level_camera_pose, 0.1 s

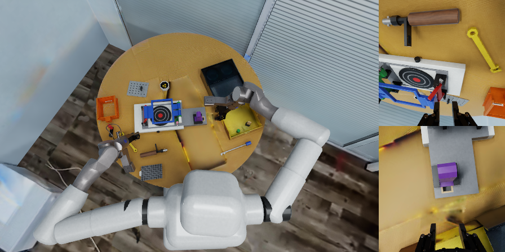R 151 1130 435, -35 94 -2, 2 2 100, 38. L -276 1091 315, 14 84 52, -97 21 -9, 20. Camera 1227, 0 95 31, 100 0 0
R538782359465594498502502600038 L431773329514584552403521491020

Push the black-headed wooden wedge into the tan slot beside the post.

R546782358471596500507502600032 L431773329514584552403521491021
